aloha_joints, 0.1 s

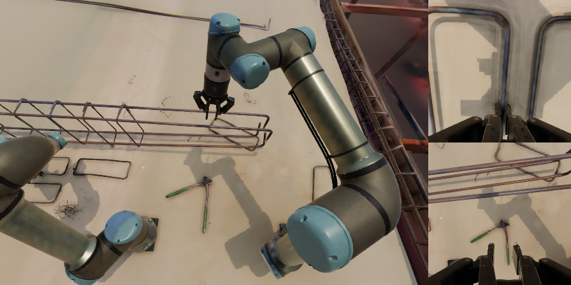R joints 119 -85 68 -70 -81 -144, 348 43 433, -12 10 -99, -12 -99 -8, 28. L joints 140 -63 109 -145 -84 -39, 261 916 20, 1 18 -98, -100 0 -1, 7. Camera -108 21 1030, 50 1 -86, 4 -100 1
[2.449, -1.102, 1.901, -2.531, -1.473, -0.678, 0.08, 2.075, -1.484, 1.180, -1.214, -1.420, -2.511, 0.32]

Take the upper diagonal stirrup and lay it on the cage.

[2.442, -1.099, 1.916, -2.558, -1.462, -0.683, 0.00, 2.075, -1.484, 1.180, -1.214, -1.420, -2.511, 0.32]
